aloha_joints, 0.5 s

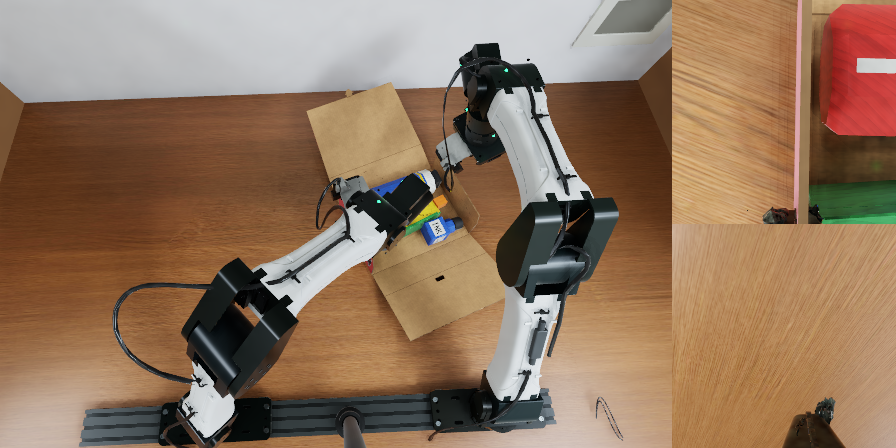R joints 1 131 123 -73 17 -110, 482 -284 131, 16 -29 -94, 94 35 5, 0. L joints -48 119 92 -52 -24 -66, 347 -28 76, 40 15 -90, 35 -94 0, 2. Camera 68 20 797, 37 -1 -93, -4 -100 -1
[-0.833, 2.082, 1.605, -0.907, -0.412, -1.146, 0.02, 0.021, 2.285, 2.153, -1.278, 0.291, -1.919, 0.00]

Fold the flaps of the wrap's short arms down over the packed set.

[-0.833, 2.069, 1.591, -0.909, -0.410, -1.143, 0.00, 0.043, 2.306, 2.064, -1.211, 0.301, -1.909, 0.00]
